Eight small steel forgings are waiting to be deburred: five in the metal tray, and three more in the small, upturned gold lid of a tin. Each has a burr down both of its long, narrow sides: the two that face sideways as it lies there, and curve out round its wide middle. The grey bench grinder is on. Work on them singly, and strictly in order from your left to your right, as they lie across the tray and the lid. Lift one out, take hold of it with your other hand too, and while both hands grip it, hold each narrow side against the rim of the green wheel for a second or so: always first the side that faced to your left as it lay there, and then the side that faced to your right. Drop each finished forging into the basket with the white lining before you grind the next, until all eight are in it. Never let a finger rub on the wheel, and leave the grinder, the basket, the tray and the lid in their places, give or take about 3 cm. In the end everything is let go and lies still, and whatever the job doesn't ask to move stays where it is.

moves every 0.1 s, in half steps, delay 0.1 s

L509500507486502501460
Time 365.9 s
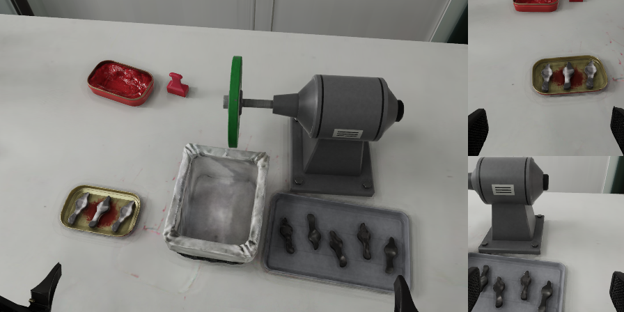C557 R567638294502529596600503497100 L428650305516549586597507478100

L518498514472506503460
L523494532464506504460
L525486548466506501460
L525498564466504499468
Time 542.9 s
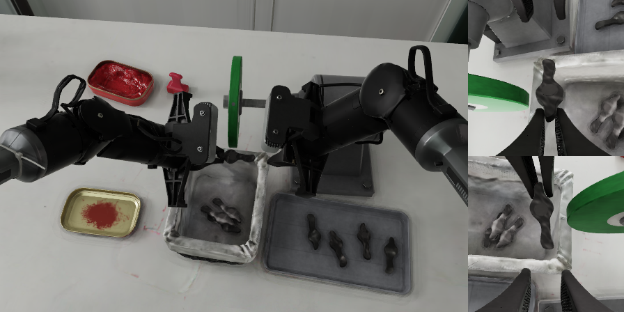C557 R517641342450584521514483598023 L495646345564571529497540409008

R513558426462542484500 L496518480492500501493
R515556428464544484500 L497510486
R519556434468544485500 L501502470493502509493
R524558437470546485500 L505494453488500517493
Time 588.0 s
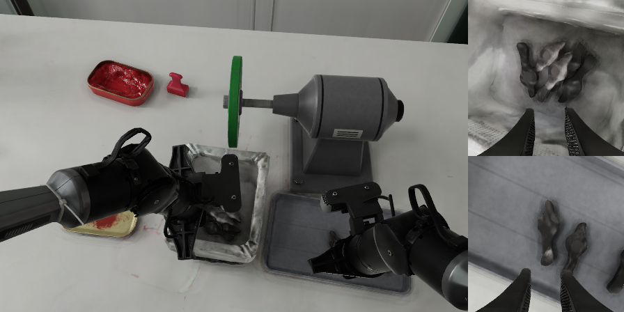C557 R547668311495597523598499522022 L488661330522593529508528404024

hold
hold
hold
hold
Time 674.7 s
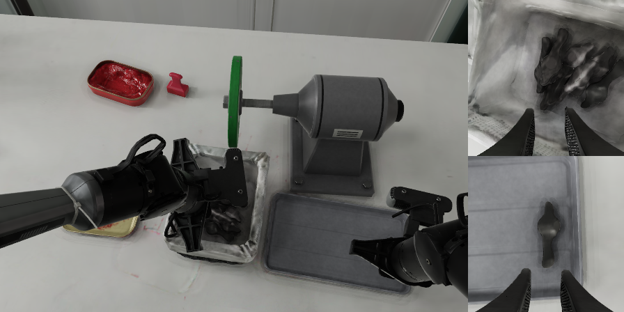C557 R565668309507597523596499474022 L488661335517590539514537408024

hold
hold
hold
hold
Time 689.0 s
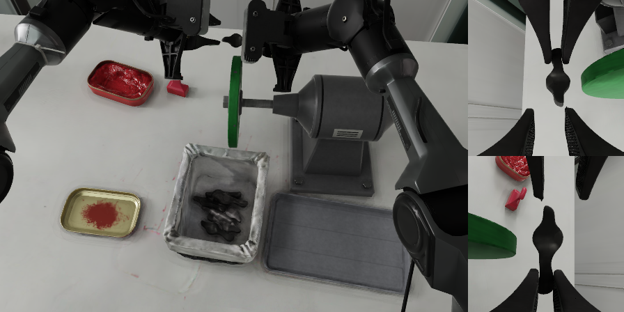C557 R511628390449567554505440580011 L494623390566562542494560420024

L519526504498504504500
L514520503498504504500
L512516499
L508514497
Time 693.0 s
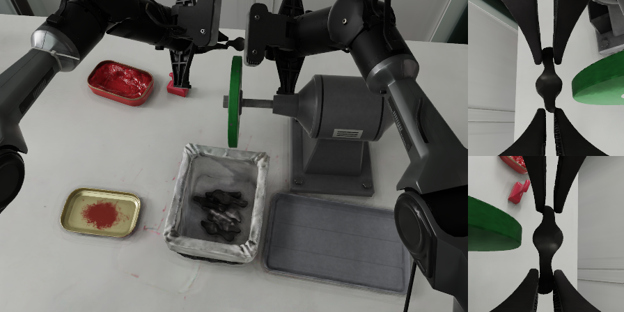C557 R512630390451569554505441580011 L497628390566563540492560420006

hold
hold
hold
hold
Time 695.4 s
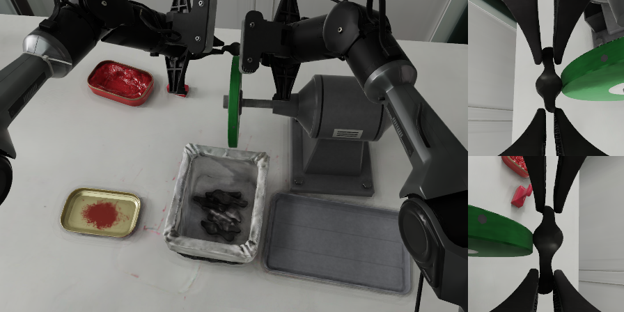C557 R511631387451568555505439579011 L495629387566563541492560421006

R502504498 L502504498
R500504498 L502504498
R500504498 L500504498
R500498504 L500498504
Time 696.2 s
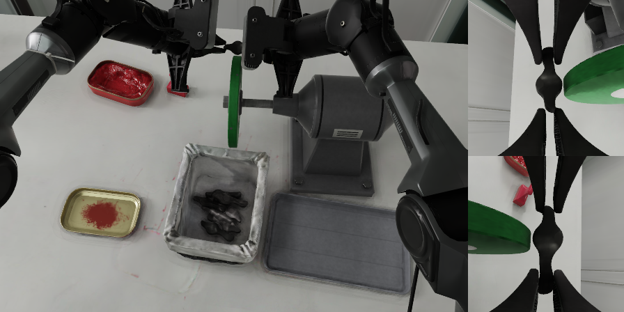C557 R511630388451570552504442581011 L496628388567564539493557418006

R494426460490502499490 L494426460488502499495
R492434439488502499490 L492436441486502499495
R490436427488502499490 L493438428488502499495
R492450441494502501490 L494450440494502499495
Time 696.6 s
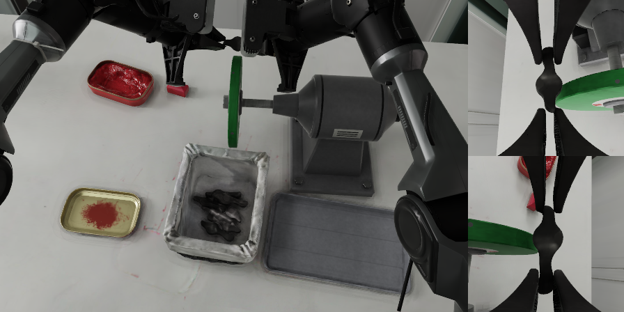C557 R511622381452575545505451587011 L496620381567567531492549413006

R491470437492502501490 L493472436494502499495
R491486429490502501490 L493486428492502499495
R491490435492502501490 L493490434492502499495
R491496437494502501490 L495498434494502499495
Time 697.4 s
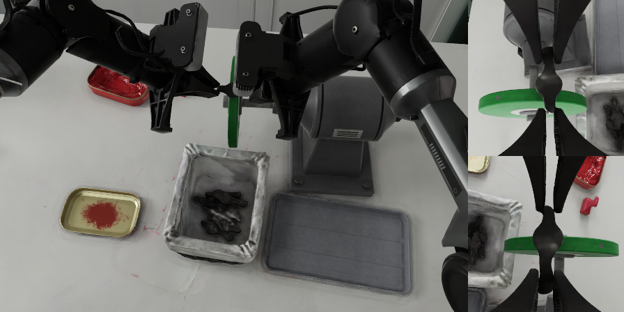C557 R510621355454583532505467594011 L494620356568571519492533406006

R494526462 L498526460498500496495
R493536469498502500490 L497536468498500496495
R493544475496502502490 L497544472498500496495
R494540483498502502490 L496538480500500496495
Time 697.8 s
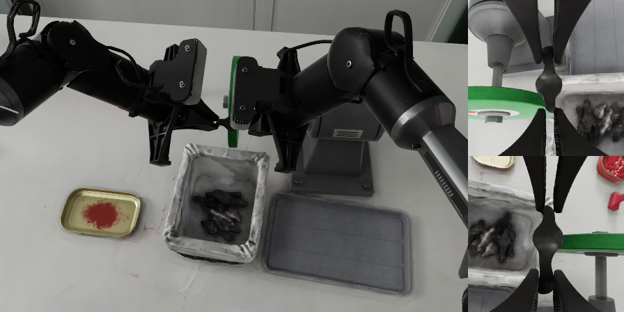C557 R510629346456586526505474596011 L494628346569571513492525404006

R493544493498502502490 L497544490498500496495
R494542503498502502490 L498542500500500498495
R497540508500502502490 L499538506502500498495
R498538520500502502490 L502536516502500498495
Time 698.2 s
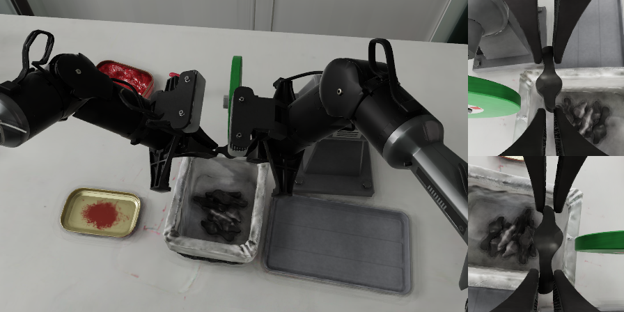C557 R509638341456588520505480598011 L494637341569571508492519402006

R497534526500502502490 L500532524502500498495
R497528530 L501526528502500498495
R497522528502502504490 L499520526
R497514526 L498512524504498498495
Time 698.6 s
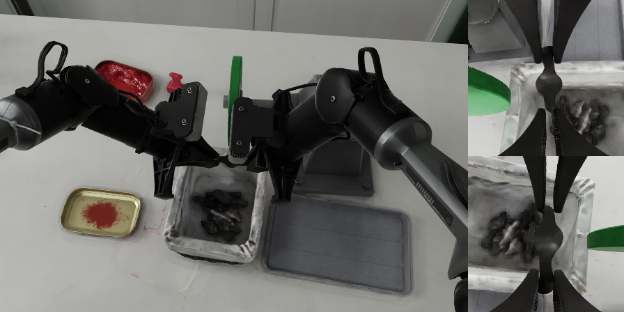C557 R509644341457589517505484599011 L494643342570571506492516402006

R497508528 L499506526
R497506532504502504490 L499504528
R498506534 L499504530504500498495
R498504538 L499502532
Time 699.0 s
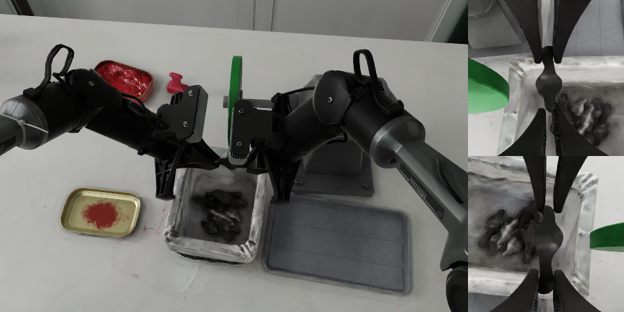C557 R509647342457589515504485599011 L494647343570572505492514401006

R500498536504502504490 L501496530506500497495
R499494530506502503490 L501492526506500497495
R499490526506504503490 L500488522506500497495
R498488522506504503490 L500486518506500497495
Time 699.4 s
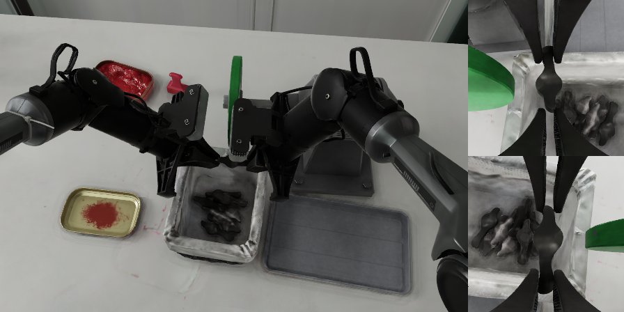C557 R509649344457589515504486599011 L494648345570572504492513401006

R498488522506504503490 L500486518506500497495
R498488522506504503490 L500486518508500497495
R498490520504502504490 L500488516506500497495
R499494514 L501494510
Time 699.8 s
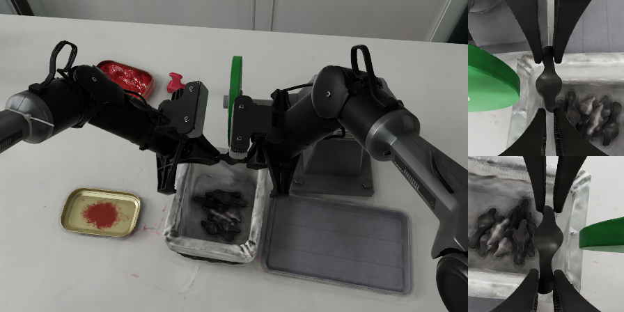C557 R509648345456589516504485599011 L494647346570571505492515401006

R499498510 L501496506
R500498504
R500498504
hold
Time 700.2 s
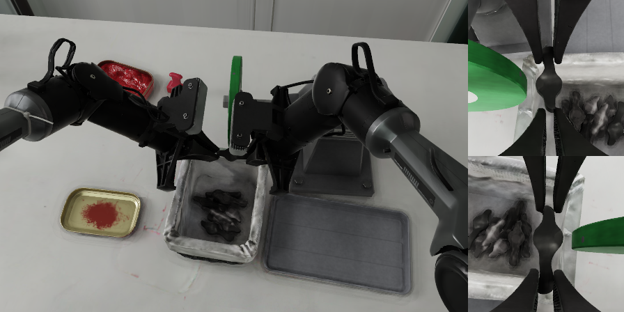C557 R509648346456588516504484599011 L494647347570571506493516401006

hold
hold
hold
hold
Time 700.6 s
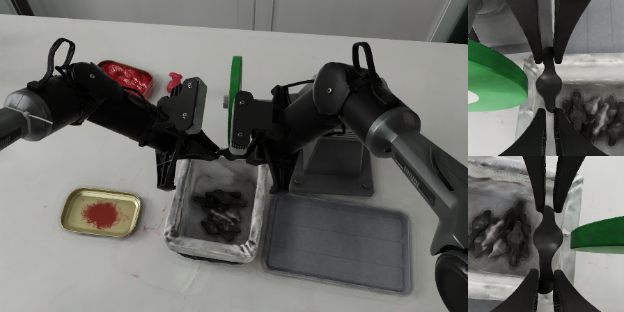C557 R509648346456588517505484599011 L494647347570571506493516402006

hold
hold
hold
hold
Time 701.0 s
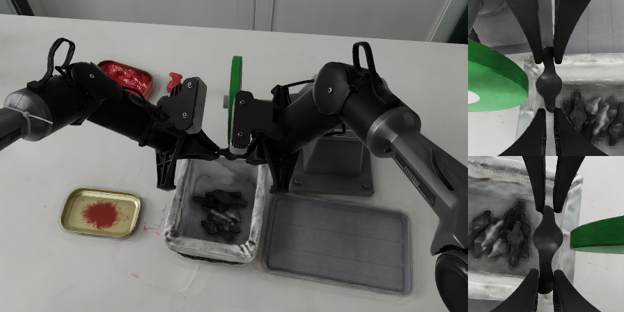C557 R509647346455588517505484599011 L494647347570571506493516402006

hold
hold
hold
hold
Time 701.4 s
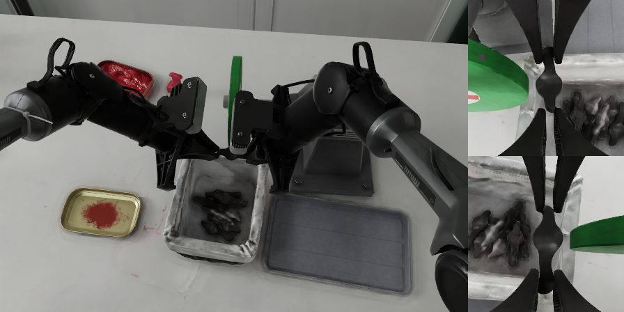C557 R509647346455588517505484599011 L494647347570571506493516402006

hold
hold
hold
hold
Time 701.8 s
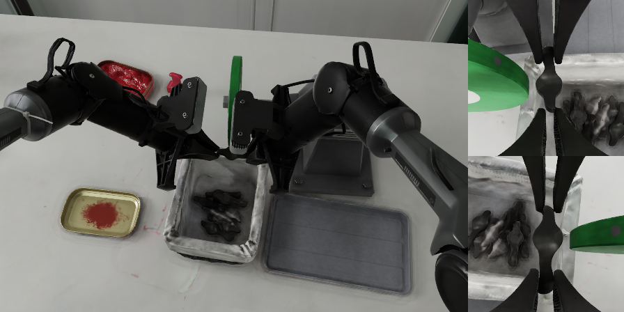C557 R509647347455588517505484599011 L494647347570571506493516402006

hold
hold
hold
hold
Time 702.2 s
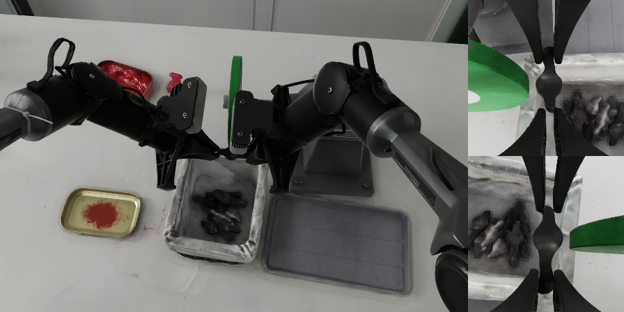C557 R509647347455588517505484599011 L494647347570571507493516402006

hold
R499500506 L498498504
R497498512 L497496510
R497496512 L497496512
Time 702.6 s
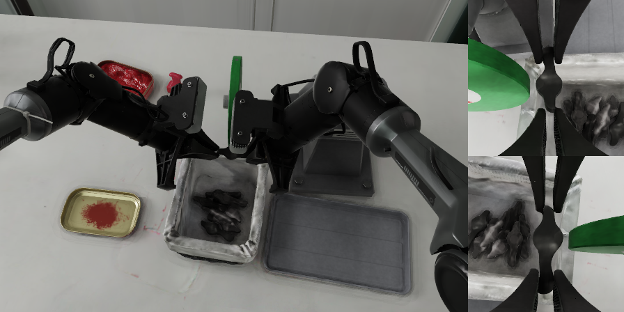C557 R509647347455588517505484599011 L493647348570571507493517402006

R499498508 L499496508
R498498504 L500498504
R498496504 L500496502
R498496504 L500496502
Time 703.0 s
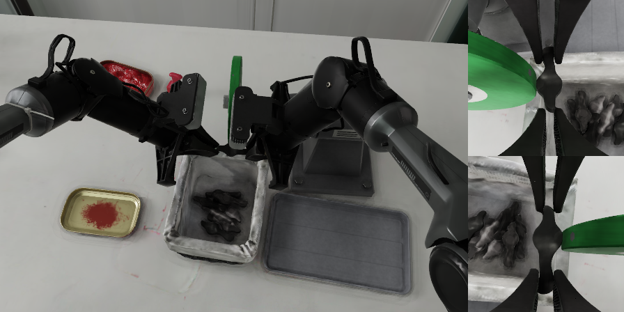C557 R509647348455588516505484599011 L493647349570571506493516401006

R498496502 L500494502
R498498502 L500494504
R498496504 L498496504
R498498504 L498496504
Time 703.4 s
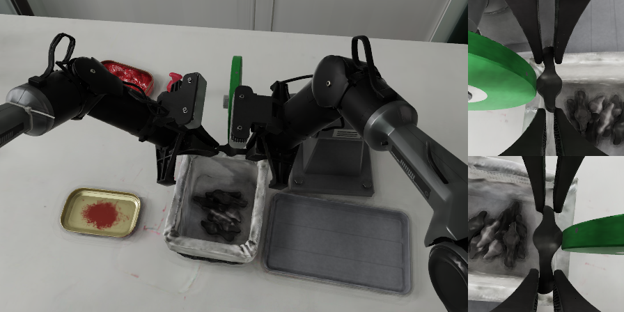C557 R509647348455588515505485599011 L493647349570571506493515401006

R498498504 L500496504
R498496504 L500496504
R498496504 L500496504
R498496504 L500496504
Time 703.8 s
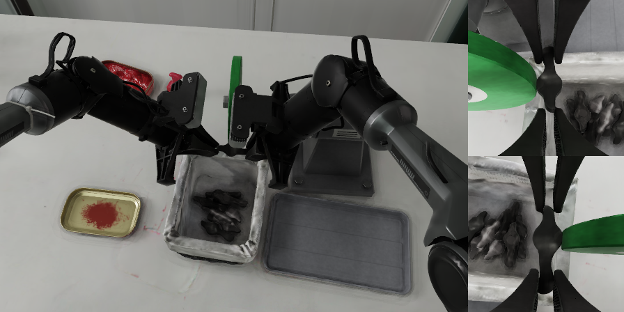C557 R509647348455588515505486599011 L493647349570571505492515401006

R498496504 L500496504
R498496504 L500496504
R498498504 L500496504
R498498504 L500496504
R498498504 L500496504
R499500492 L499498492
R498502478 L498502478
R497504470502500500514 L497504470
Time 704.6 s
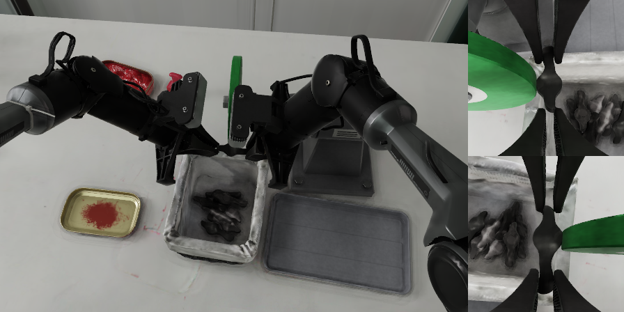C557 R509647348456588516505485599011 L493647349570571506492516402006

R498506462500500500513 L498504462
R505502455496500500509 L502508458
R532512459491502495500 L494504460
R553508464491504491500 L492500465
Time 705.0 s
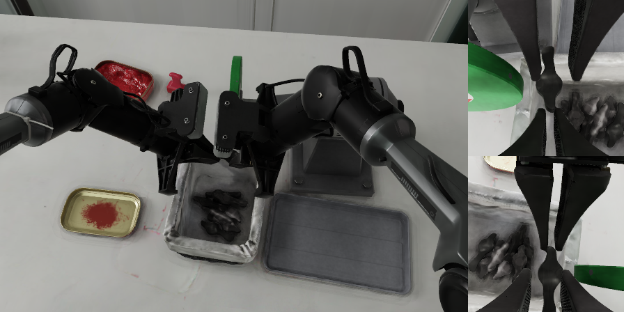C557 R503642343451585519504480598022 L494648346570571508494517402006

R561496468491504491500 L493498469
R585498469489504489500 L494506456495504511496
R608508473487506489500 L492512444490504523496
R622522469485506488500 L487518435488502535496
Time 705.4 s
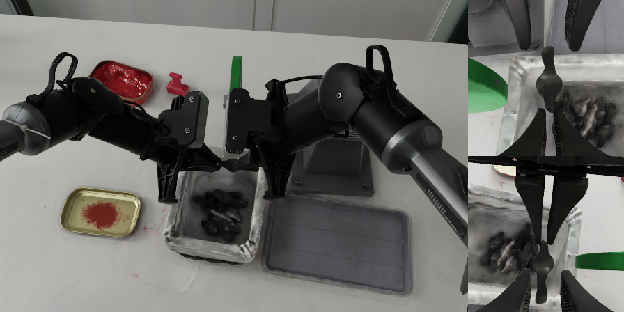C557 R507636340450584521504478597022 L494648342569572507493516402006

R621530463485504488500 L479522434488500541496
R610534457485502489500 L472516447495496545496
R602534453485502491500 L470508459501492546495
R592536452485502493500 L467498473508486543496
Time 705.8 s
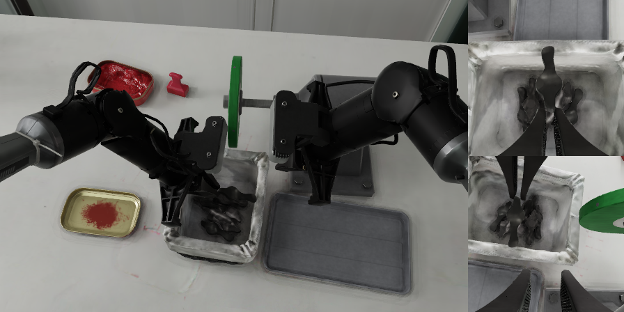C557 R521634337452585521504478597022 L493652332551586502489509401006

R584536453485504493500 L466494483514482541496
R572536454485504493500 L467494495520480536496
R564536455485502493500 L468496503525478532496
R551536465485502493500 L473516511527480523496
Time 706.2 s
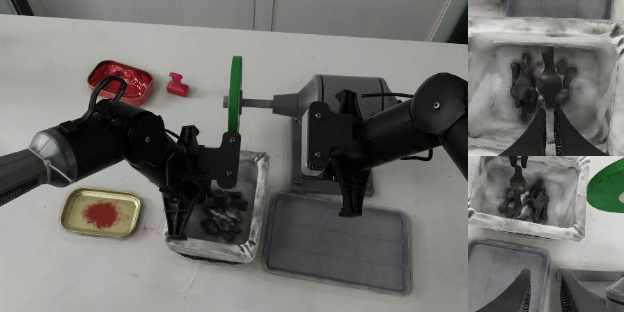C557 R529634333452585523505477597022 L491652330531594513494515401006

R541536470483502494500 L480534516526482515496
R536536474483504494500 L479548510515488511496
R534536474483504494500 L478554504507494507496
R534536476483504494500 L480542500503498506496
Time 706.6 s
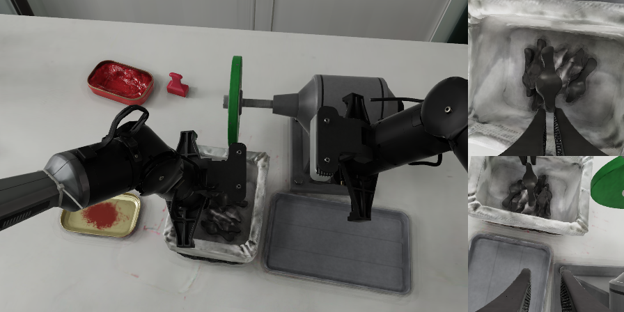C557 R531634332452585522504477597022 L490656332522594526500527404006

R532536477483504494500 L482526498
R526530481487504495500 L484512498500500504519
R519520488492502497500 L484508498500500504519
R511512493 L481510496500500504513
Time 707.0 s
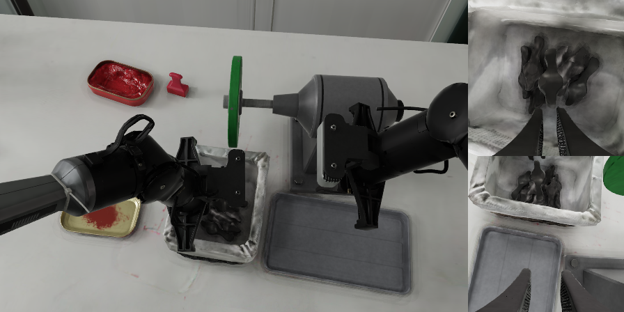C557 R534637329453586519505482598022 L489659332522594527501528404016

R504504498 L483508496
L488502499
L494496503
L498494502
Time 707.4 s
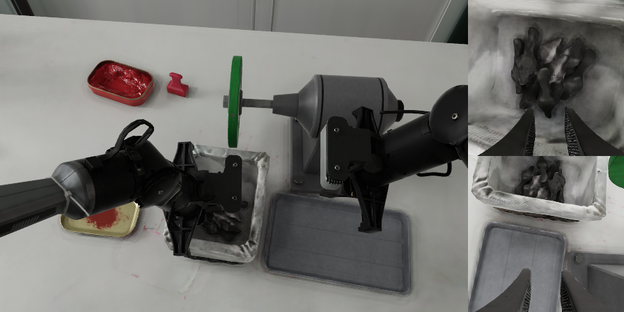C557 R535638329454587518506483598022 L488661331520594527500527404023

L498496500
hold
L496480500
L492464501
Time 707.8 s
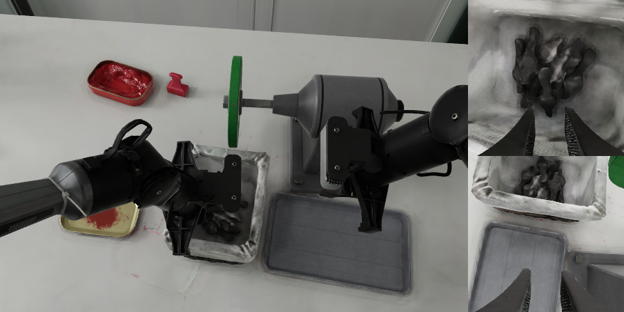C557 R535638329454587518506483598022 L487660331521594527500528404023

L488452499
L488450499
L492458499
L492466497
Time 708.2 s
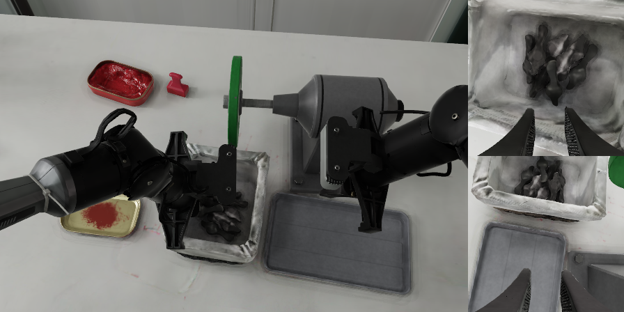C557 R535638329454587518506483598022 L486654331521594528500529404023

L494472497
L496474496
L496478496
L496478496
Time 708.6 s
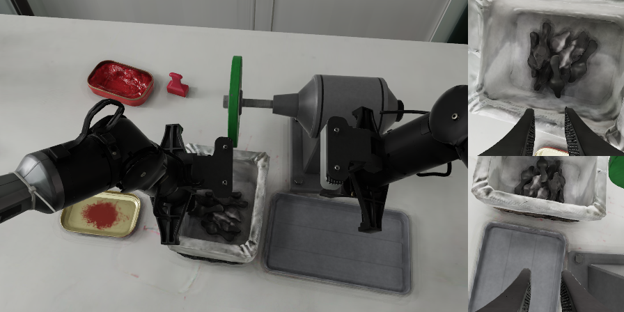C557 R535638329454587517506483598022 L485649331520594528500529404023

L496478496
L498478496
L498482496
L500488498
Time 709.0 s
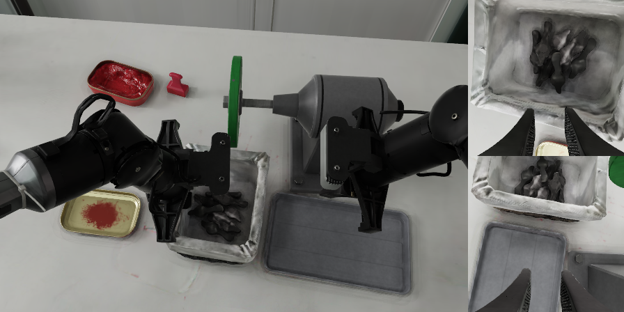C557 R535638329454587517506483598022 L484647331520594528500529404023

L500492498
L502494498
L502494498
L502494498
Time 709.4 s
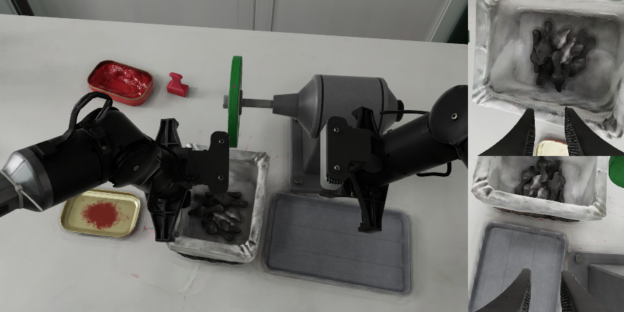C557 R535638329454587517506483598022 L484646331520594528500529404023

L502496500
hold
hold
hold
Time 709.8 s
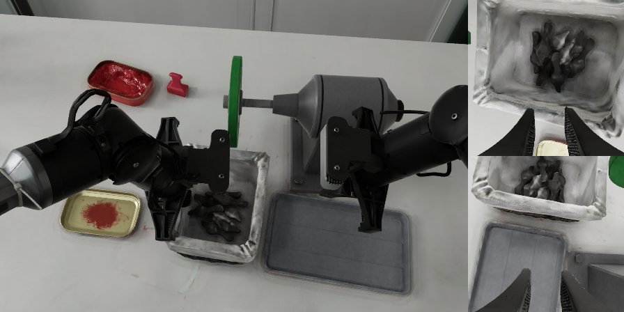C557 R535638329454587517506483598022 L484645331521594527500528404023

hold
hold
hold
hold
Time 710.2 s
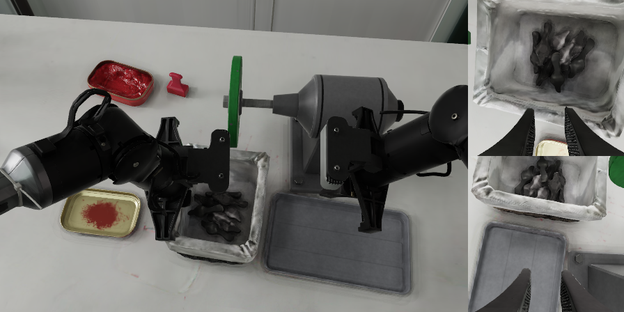C557 R535638329454587517506483598022 L484645331521594527500528404023

hold
hold
hold
hold
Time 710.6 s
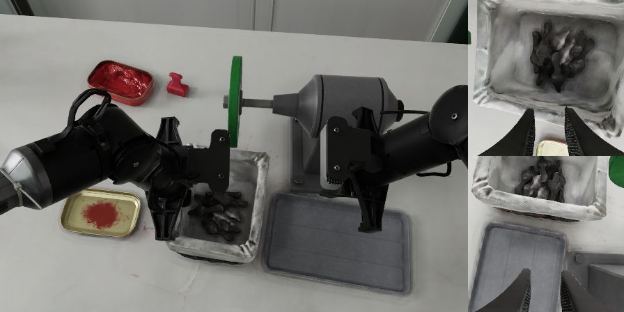C557 R535638329454587517506483598022 L484645331521594527500528404023

hold
hold
hold
hold
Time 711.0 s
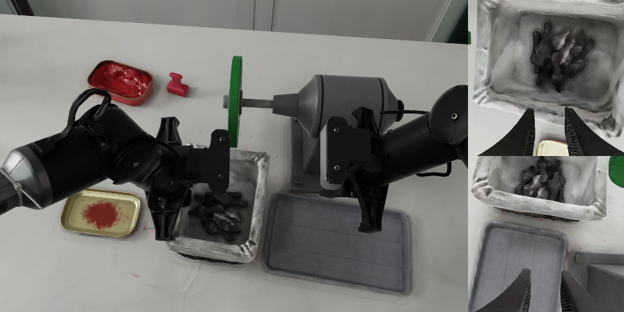C557 R535638329454587517506483598022 L484645331521594527500528404023

hold
hold
hold
hold
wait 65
done
